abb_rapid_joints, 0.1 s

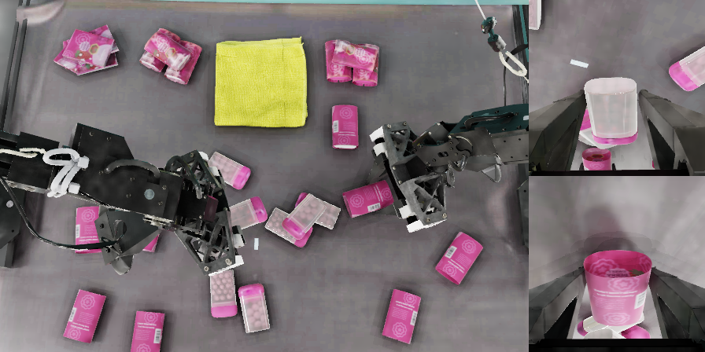R joints -14 1 52 34 22 117, 30 -164 23, -13 34 -93, -94 -33 1, 41. L joints -7 8 21 9 48 147, -25 61 77, 9 -23 -97, 93 36 0, 34. Camera -169 6 806, 28 1 -96, 2 -100 0
T_ROB_R: MoveAbsJ [-14.1,1.4,52.2,34.2,22.0,116.8], vmax, fine, tool0;
T_ROB_R: g_MoveTo 41.3;
T_ROB_L: MoveAbsJ [-6.9,7.9,21.0,8.7,48.3,147.2], vmax, fine, tool0;
T_ROB_L: g_MoveTo 34.0;

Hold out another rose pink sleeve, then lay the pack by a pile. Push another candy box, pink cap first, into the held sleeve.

T_ROB_R: MoveAbsJ [-16.3,-3.2,45.5,25.0,33.2,123.4], vmax, fine, tool0;
T_ROB_R: g_MoveTo 30.4;
T_ROB_L: MoveAbsJ [-2.6,12.4,15.3,8.5,50.2,147.1], vmax, fine, tool0;
T_ROB_L: g_MoveTo 23.0;
